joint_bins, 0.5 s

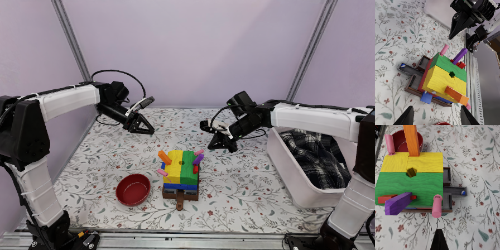R joints 37 100 77 -36 -33 -42, 283 -68 160, 3 69 -72, 100 -3 2, 0. L joints -15 106 90 -63 60 37, 319 157 210, -15 -85 -50, -81 -18 55, 55. Camera -172 9 649, 77 2 -64, 2 -100 -1

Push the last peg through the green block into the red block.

130 131 128 131 129 129 0 128 128 128 128 128 128 148
